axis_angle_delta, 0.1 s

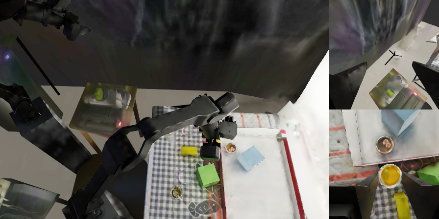R 483 -360 62, 22 -27 -94, -79 -62 -1, 37. L 350 243 290, 78 -1 -63, -2 -100 -1, 86. Camera 147 -468 790, 34 39 -86, 76 -65 0

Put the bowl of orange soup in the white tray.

right position: -2.0 -4.4 2.3; rotation: 0.00 0.06 1.00 2.6; gripper: 0.0
left position: 0.0 0.0 0.0
